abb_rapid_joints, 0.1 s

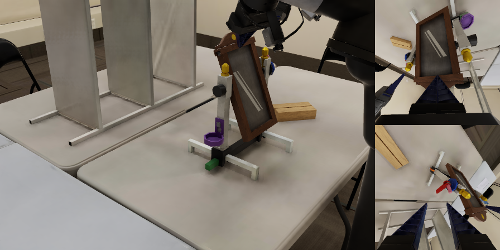R joints -92 -80 82 -88 -128 66 85, 425 -198 294, 0 45 -90, -46 79 40, 51. L joints -108 61 -77 -126 -104 -66 12, 389 8 334, 42 -26 -87, 38 92 -9, 0. Camera -206 912 640, 58 -68 -45, -76 -65 0
T_ROB_R: MoveAbsJ [-92.0,-80.2,81.9,-87.8,-128.2,66.1,84.7], vmax, fine, tool0;
T_ROB_R: g_MoveTo 50.9;
T_ROB_L: MoveAbsJ [-107.6,61.3,-77.5,-125.9,-103.9,-65.9,11.9], vmax, fine, tool0;
T_ROB_L: g_MoveTo 0.0;

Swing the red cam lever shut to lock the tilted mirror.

T_ROB_R: MoveAbsJ [-92.8,-80.9,81.5,-87.3,-128.6,67.5,84.6], vmax, fine, tool0;
T_ROB_R: g_MoveTo 51.3;
T_ROB_L: MoveAbsJ [-108.6,61.9,-76.6,-126.6,-102.3,-66.7,11.7], vmax, fine, tool0;
T_ROB_L: g_MoveTo 13.8;
